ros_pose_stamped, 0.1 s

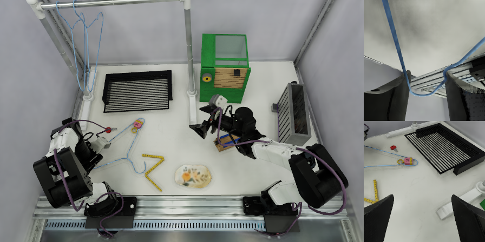R 298 -37 190, 48 87 -7, 87 -49 -1, 84. L 133 435 54, -12 8 -99, -63 -78 1, 51. Camera -174 -13 980, 50 4 -87, 0 -100 -4
right_pose: {position: {x: 0.2980, y: -0.0375, z: 0.1899}, orientation: {x: -0.631, y: -0.368, z: -0.587, w: 0.349}}
right_gripper: {position: 0.0837}
left_pose: {position: {x: 0.1326, y: 0.4349, z: 0.0537}, orientation: {x: -0.940, y: 0.334, z: 0.070, w: 0.019}}
left_gripper: {position: 0.0509}

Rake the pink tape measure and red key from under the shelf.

right_gripper: {position: 0.0841}
left_pose: {position: {x: 0.1299, y: 0.4321, z: 0.0537}, orientation: {x: -0.938, y: 0.337, z: 0.073, w: 0.012}}
left_gripper: {position: 0.0106}
